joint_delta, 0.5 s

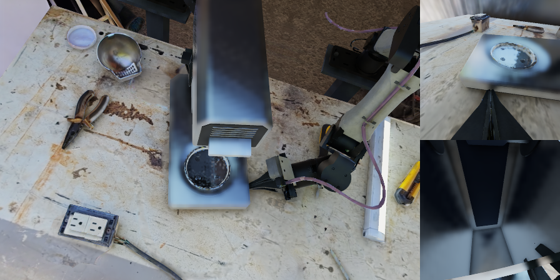R joints 63 106 18 67 48 14, 266 -67 89, 95 21 -23, 22 -97 2, 81. L joints -10 130 54 41 46 25, 436 110 12, 43 -81 -39, -88 -48 3, 0. Camera 719 -1 761, -43 -2 -90, -32 94 13

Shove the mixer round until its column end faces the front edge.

R505508508498511505464 L501499498499504502500
